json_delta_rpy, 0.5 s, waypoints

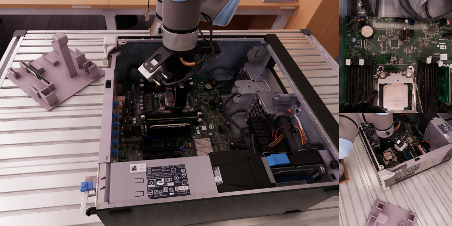R 337 -31 17, 8 0 -100, 100 -3 8, 83. Camera 738 -127 483, -60 13 -79, 12 99 7

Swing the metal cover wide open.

{"arm": {"position": {"x": 1.9, "y": 15.9, "z": 24.0}, "rotation": {"roll": -0.1, "pitch": -0.6, "yaw": 0.0}}}
